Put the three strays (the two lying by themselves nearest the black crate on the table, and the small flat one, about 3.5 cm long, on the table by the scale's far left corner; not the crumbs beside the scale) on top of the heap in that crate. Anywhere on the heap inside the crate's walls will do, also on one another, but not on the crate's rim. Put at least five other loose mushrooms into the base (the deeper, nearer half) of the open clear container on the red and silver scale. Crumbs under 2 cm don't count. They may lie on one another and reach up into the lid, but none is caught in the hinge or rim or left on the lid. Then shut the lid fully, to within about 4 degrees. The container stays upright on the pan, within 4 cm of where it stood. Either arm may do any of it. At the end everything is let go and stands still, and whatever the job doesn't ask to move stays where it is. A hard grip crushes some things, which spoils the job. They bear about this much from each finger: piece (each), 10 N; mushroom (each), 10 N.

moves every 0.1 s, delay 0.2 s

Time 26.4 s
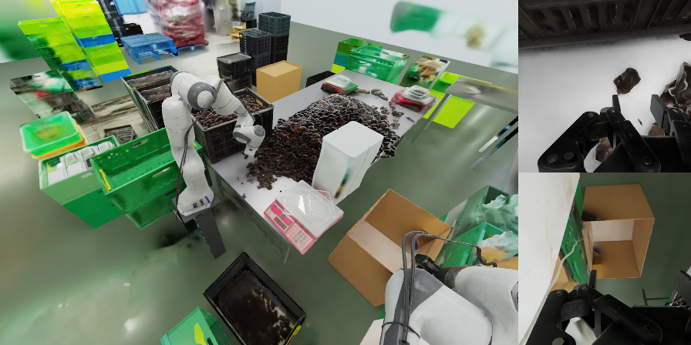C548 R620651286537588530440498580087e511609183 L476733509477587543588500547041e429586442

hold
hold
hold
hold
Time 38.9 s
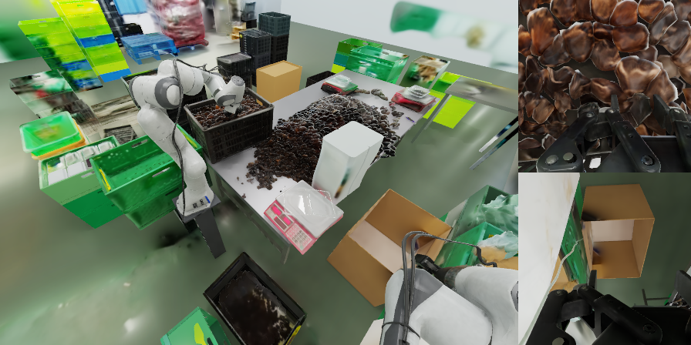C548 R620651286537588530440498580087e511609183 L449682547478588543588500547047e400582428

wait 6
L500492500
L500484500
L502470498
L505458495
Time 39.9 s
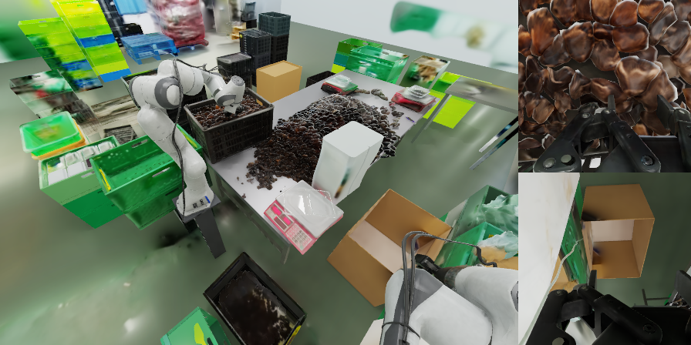C548 R620651286537588530440498580087e511609183 L450681547478588543588499547050e399582428

L515456486498500501500
L525459478496500500500
L540472466494500498500
L550484459492500497500
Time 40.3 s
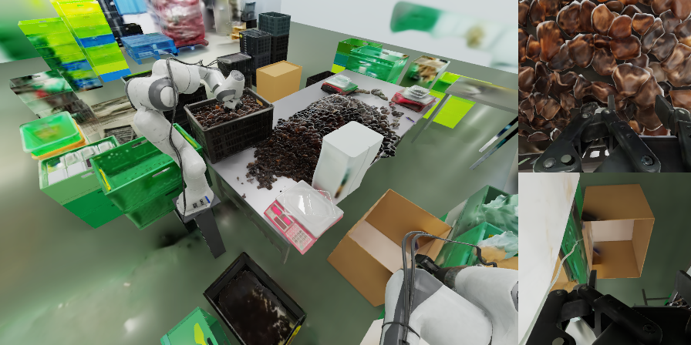C548 R620651286537588530440498580087e511609183 L451672546479587544588498547050e396582425

L559495451490499496500
L564501447489498496500
L567508446488497495500
L568514447487496495500
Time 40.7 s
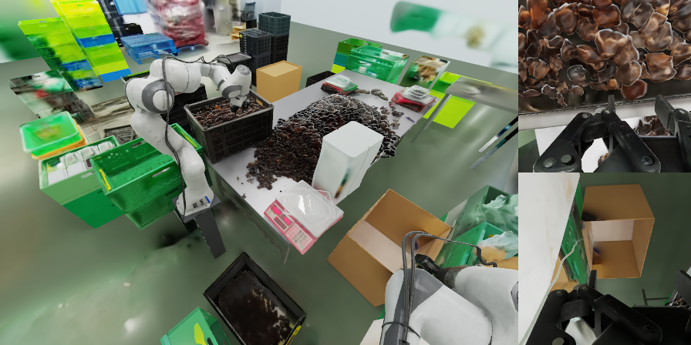C548 R620651286537588530440498580087e511609183 L465667534483590539589496546050e395582423

L567523450486495495500
L566531452485495495500
L566537453485495495500
L567540455485495494500
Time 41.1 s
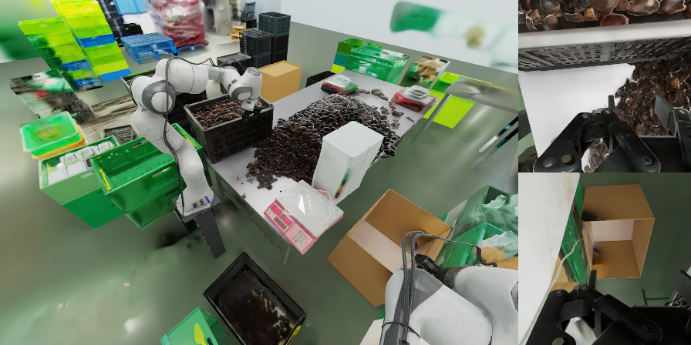C548 R620651286537588530440498580087e511609183 L484671517490595529588494548050e398582425

L570541456485495493500
L571542457485496492500
L572542457485496492500
L572543457486495492500
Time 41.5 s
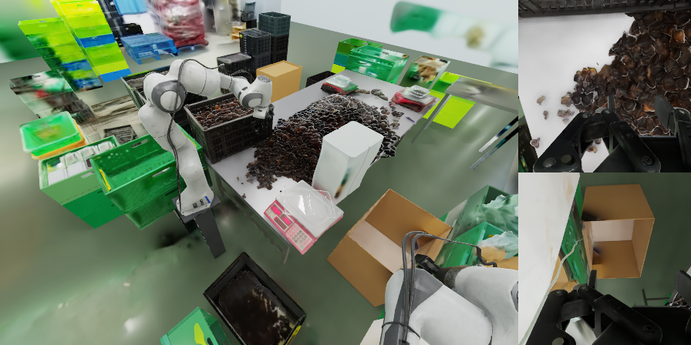C548 R620651286537588530440498580087e511609183 L499681503495599516586496551050e406582428

L572543456486495492500
L573543456486496493500
L573544456486496493500
L574544456486496493500
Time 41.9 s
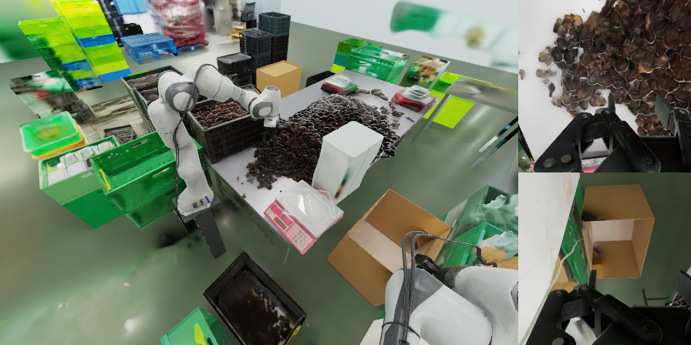C548 R620651286537588530440498580087e511609183 L519694487505600500584496554050e419583432

L574545456486497493500
L574545456487498493500
L571543459488498494500
L568541461489499494500
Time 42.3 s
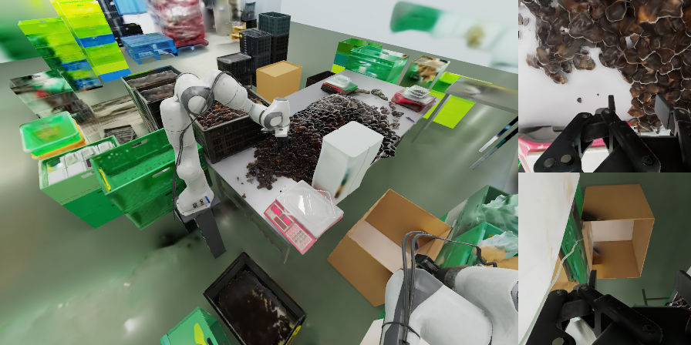C548 R620651286537588530440498580087e511609183 L537706472512598487581498558050e433586434

L561537466491499495500
L556533470492499496500
L549528475493499496500
L544524479494499496500
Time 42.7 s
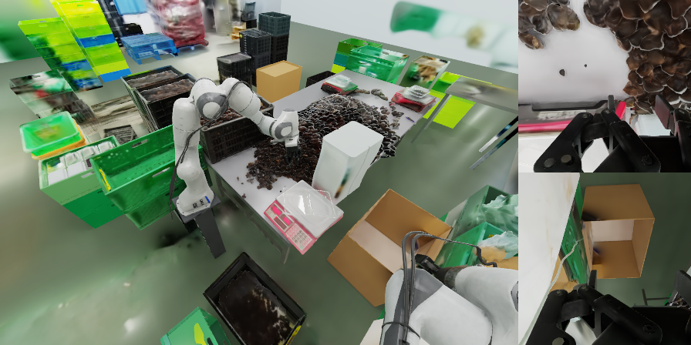C548 R620651286537588530440498580087e511609183 L552716460517596478581499559050e446592436

L536519484495499497500
L529515488496499497500
L523511492496499498500
L518507494497499498500
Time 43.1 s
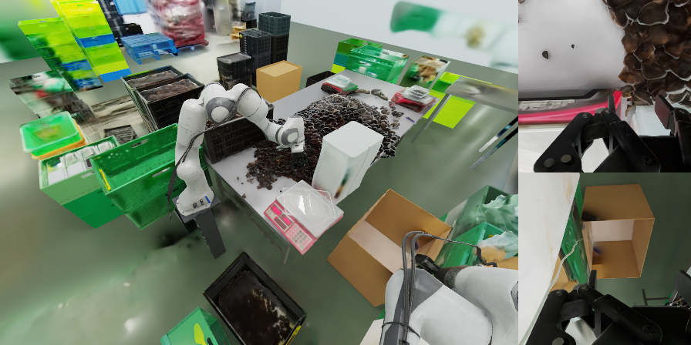C548 R620651286537588530440498580087e511609183 L561722454518595475580500560050e454597437

L515506496497499498500
L513505496497499498500
L512505495497499498500
L511505496497499498500
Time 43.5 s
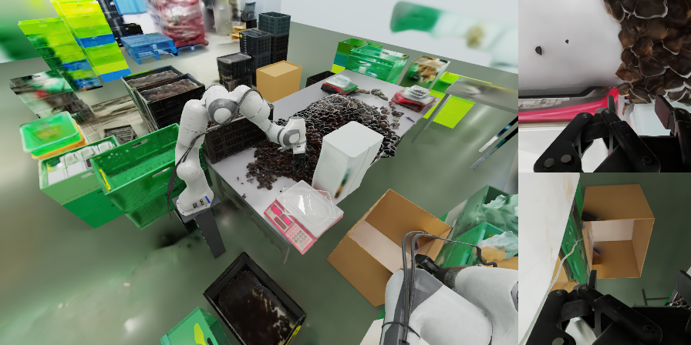C548 R620651286537588530440498580087e511609183 L563723454519595474580500560050e456598438

L510505497
L507505499
L504503500
hold
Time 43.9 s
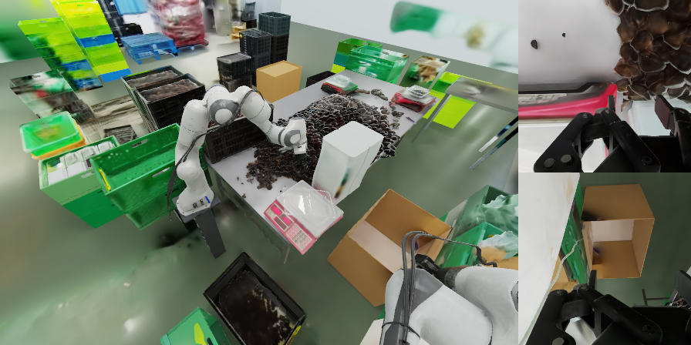C548 R620651286537588530440498580087e511609183 L565724453520594473580500560050e457599438

hold
L499497501
L499498500
L498498499
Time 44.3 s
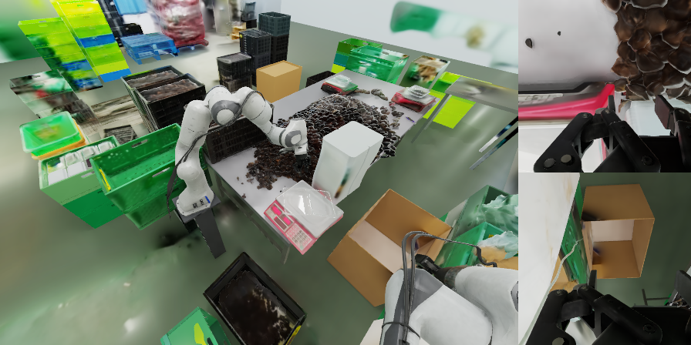C548 R620651286537588530440498580087e511609183 L566725453521594472580500561050e458600438

L498498499
L498499499
L498499499
L498499499
L498499500
L498499500
L498499500
L498499500
L498499500
L498499500
L498499500
L499499501500496502500
L501499503499492503500
L503500505498485506500
L506500508497479508500
L509500510496473510500
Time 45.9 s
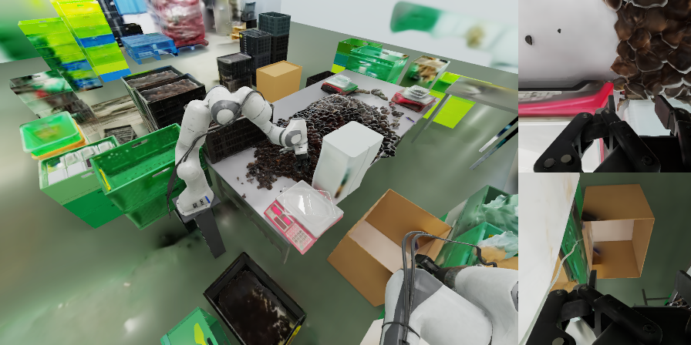C548 R620651286537588530440498580087e511609183 L566724453521594472578501562050e458600439

L511500510496469512500
L513502509495466513500
L514505508495465514500
L514507509495464514500
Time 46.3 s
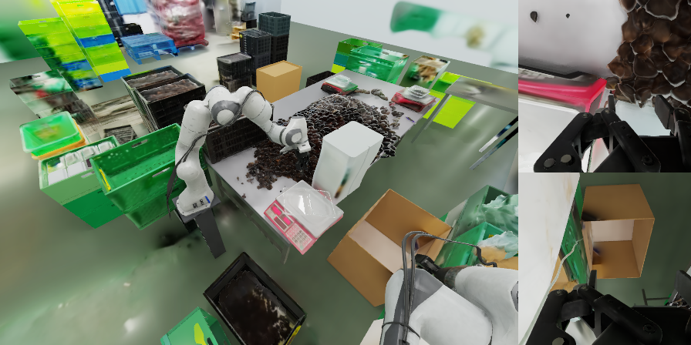C548 R620651286537588530440498580087e511609183 L567723455522594474557510581050e458600438

L514509509495464514500
L514509510495463514500
L515508510495463514500
L515508510496463514500
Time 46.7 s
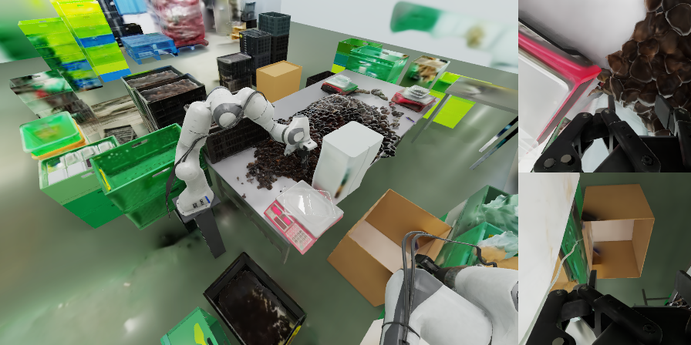C548 R620651286537588530440498580087e511609183 L570722457521595475523520595050e460602437

L516507510496464513500
L516508511497465513500
L516508511497466512500
L515508511498470511500
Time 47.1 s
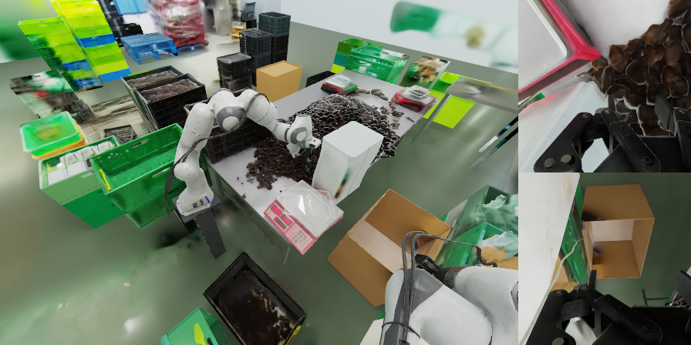C548 R620651286537588530440498580087e511609183 L572722460519596477484526595050e463604436

L514507510498474510500
L513507508499480508500
L512507507499485507500
L509507505500491505500
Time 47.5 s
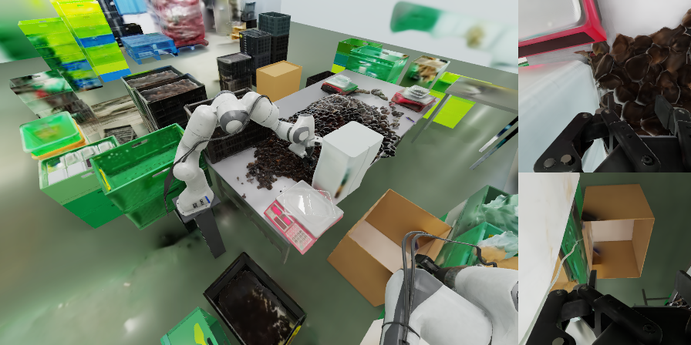C548 R620651286537588530440498580087e511609183 L575723462518596479454527585050e465606435

L508506503500495504500
L506506502501497504500
L506506502501499504500
L505505502501499503500
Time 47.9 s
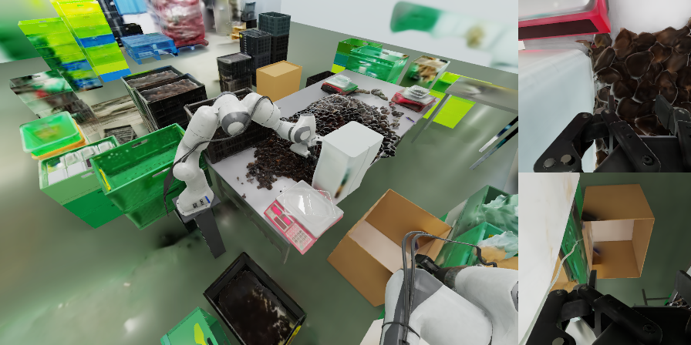C548 R620651286537588530440498580087e511609183 L576723463517596480446527580050e467608435

L505505502
L504504502
L502503501
hold
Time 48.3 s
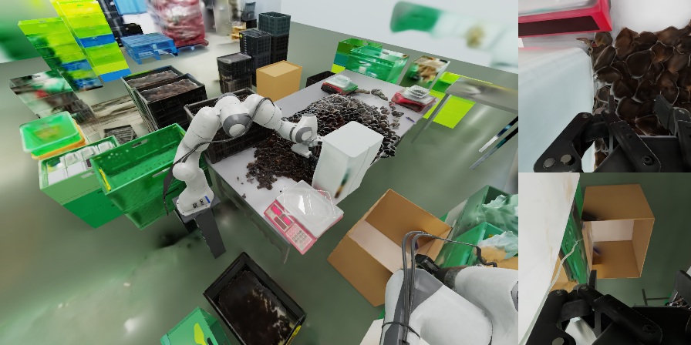C548 R620651286537588530440498580087e511609183 L577724463515597480444525579050e468609434

hold
L498498501
L498498500
L498498499
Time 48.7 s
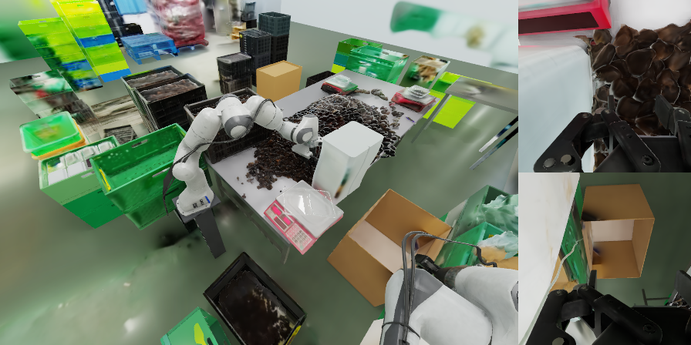C548 R620651286537588530440498580087e511609183 L578725464515597481444524579050e469611434

L498498499
L498498499
L498498499
L498498499
L498498499
L498498499
L498498499
L498499499
L498499499
L498500499
L498500499
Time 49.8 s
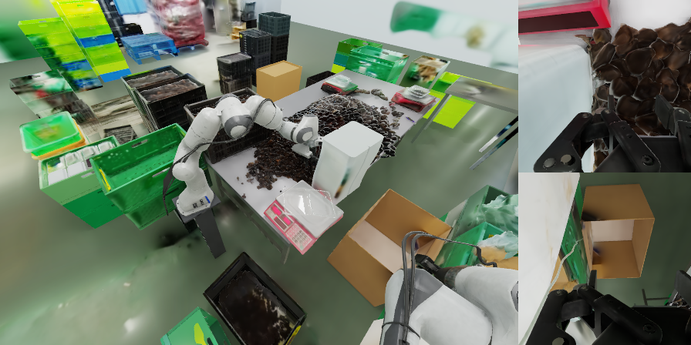C548 R620651286537588530440498580087e511609183 L578724464515597481444524579050e469610434

L498501499
L498501499
hold
hold
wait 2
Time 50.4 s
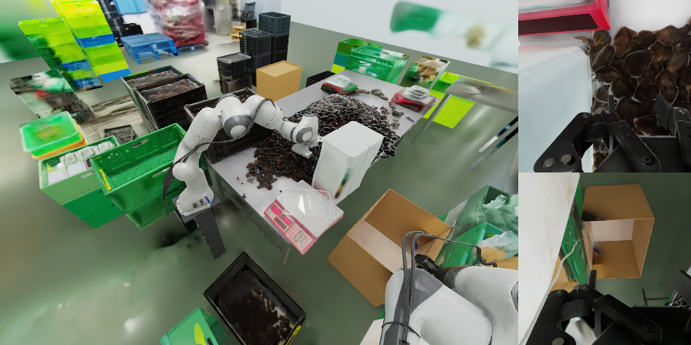C548 R620651286537588530440498580087e511609183 L577725464514597480444524579050e469610434

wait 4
L496500495499500498460
L490499489498500496460
L482498480496499491460
L476497472494497487463
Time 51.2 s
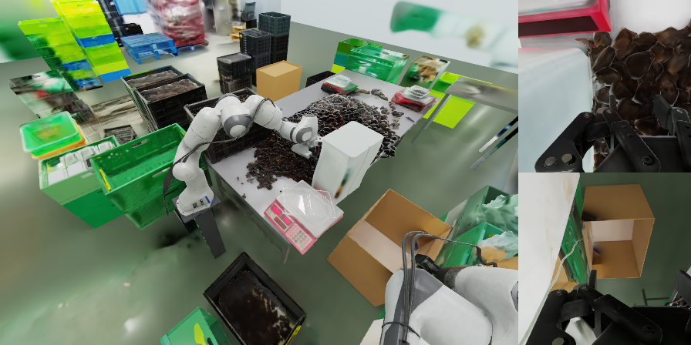C548 R620651286537588530440498580087e511609183 L577725463515597480444525579042e468609434

L477502465492496483473
L478507461491496482483
L488515462492496484493
L498522465494497487500
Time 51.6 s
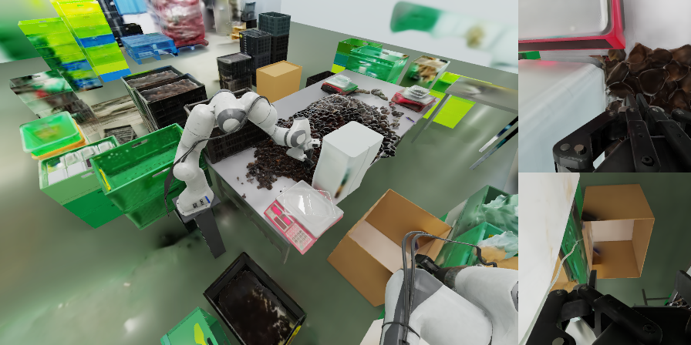C548 R620651286537588530440498580087e511609183 L573725454526593474447537576003e463604434

L505521475496497491500
L510524484498497494500
L514527492499498497500
L513524499
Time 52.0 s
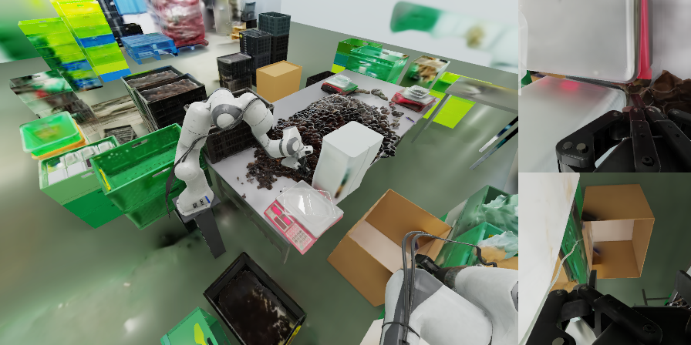C548 R620651286537588530440498580087e511609183 L570729442538587467451549572000e460602434

L515526501
L518524502
L520524501500497499500
L520521502499497499500
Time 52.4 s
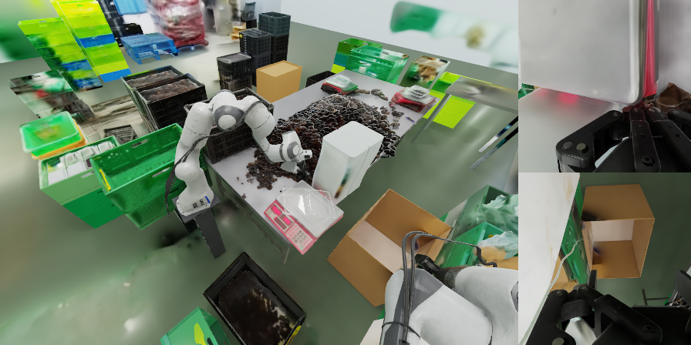C548 R620651286537588530440498580087e511609183 L570735439538586466451549572000e463604434

L519521502
L517520502498498500500
L515520502498498501500
L514521501497499502500
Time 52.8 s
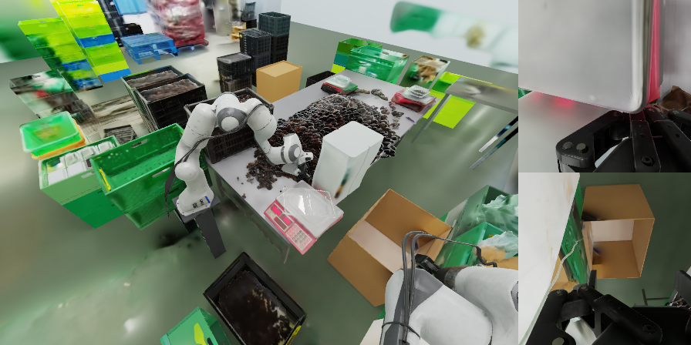C548 R620651286537588530440498580087e511609183 L572738439537586466451549572000e465606435

L513521501497499503500
L512520500497499503500
L510517500497499503500
L509514501497499502500
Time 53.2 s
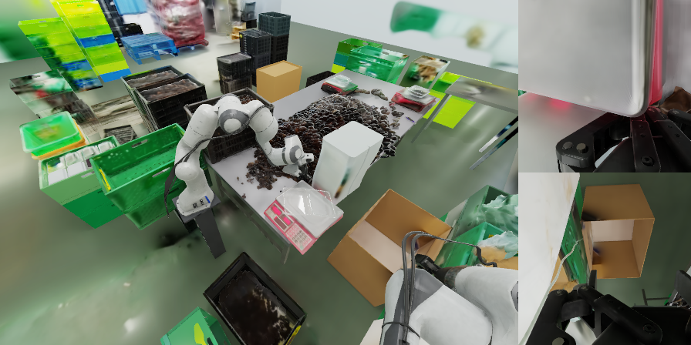C548 R620651286537588530440498580087e511609183 L573741438537586466451549572000e467608435

L507512501497499502500
L507511501498499502500
L507511501498499502500
L507510501
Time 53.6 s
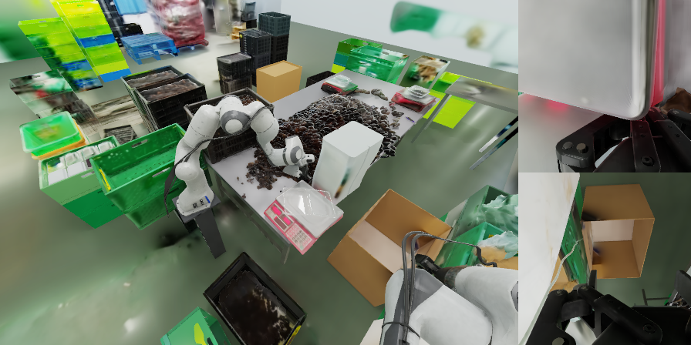C548 R620651286537588530440498580087e511609183 L574742438536586465451550571000e468610435

L506508502
L505504502
L503500502
L502497500
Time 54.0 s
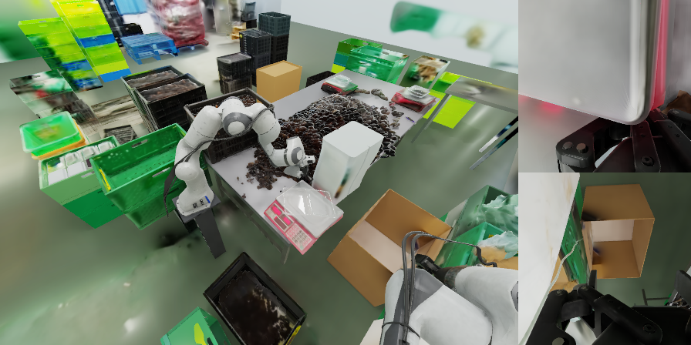C548 R620651286537588530440498580087e511609183 L574745438535586463450550570000e470612436

L500496499
L499497499
L497498500
L497498501
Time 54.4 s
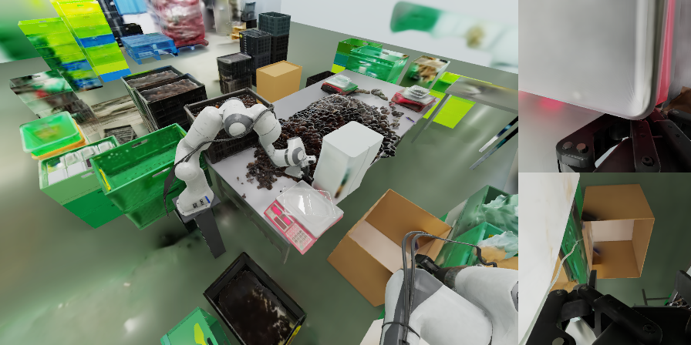C548 R620651286537588530440498580087e511609183 L576745438535586464449550570000e471613436

L497498501
L497498500
L497498500
L497498500
L497498500
L497498500
L497498500
L497498500
L497499500
hold
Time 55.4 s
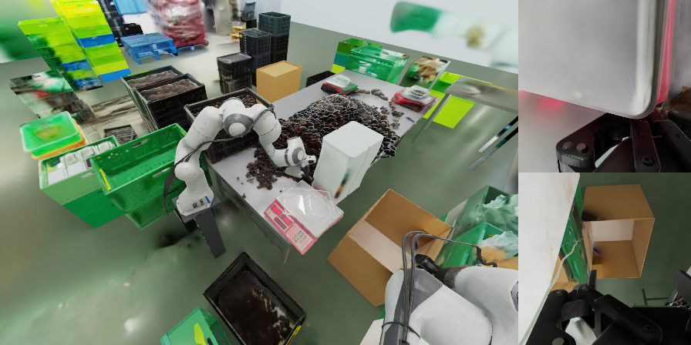C548 R620651286537588530440498580087e511609183 L576745439535586464449550570000e471613435

hold
hold
hold
hold
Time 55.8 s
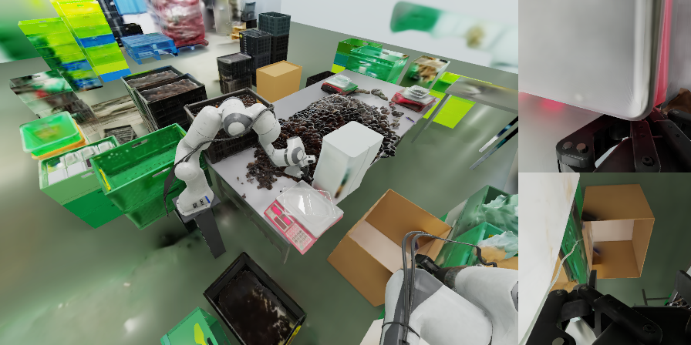C548 R620651286537588530440498580087e511609183 L575744438535586464449550570000e470612435

hold
L499500499
L496500496
L494500494
L492500493
L492499491
L490499490
L488500487
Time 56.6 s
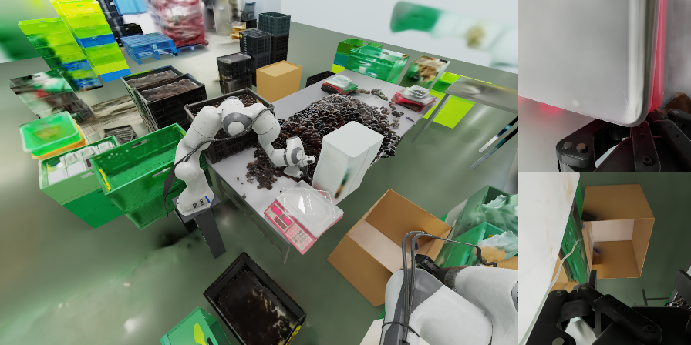C548 R620651286537588530440498580087e511609183 L574745438534587464449549570000e470611435

L486501485
L483502483
L481503480
L478503478
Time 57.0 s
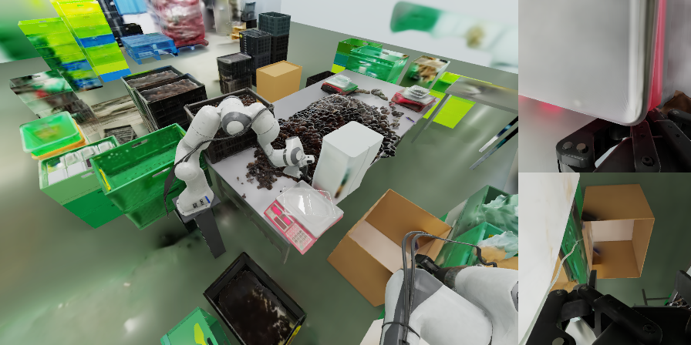C548 R620651286537588530440498580087e511609183 L573744439536587466449549570000e469611435

L476504476497501501500
L476504476497502502500
L474505474497502502500
L472506472496502503500
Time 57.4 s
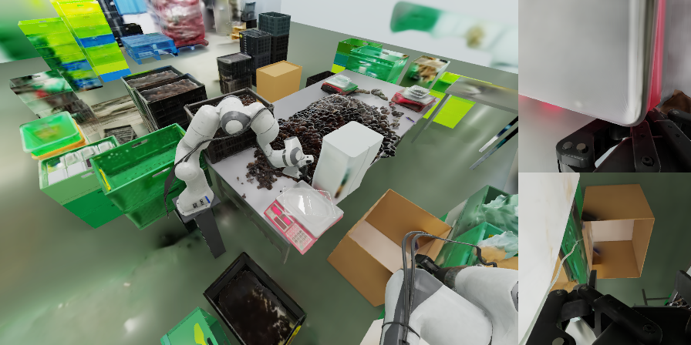C548 R620651286537588530440498580087e511609183 L573743439538587467449549570000e468610435

L472507472496503503500
L471508470496503503500
L469508468496503503500
L469509468496503504500
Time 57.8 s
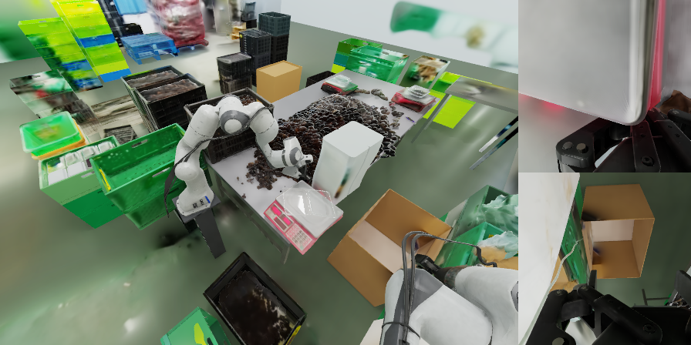C548 R620651286537588530440498580087e511609183 L573742439539586468449549570000e468609435

L470509468496503504500
L471510469495503504500
L472511469495503504500
L472511469495504504500
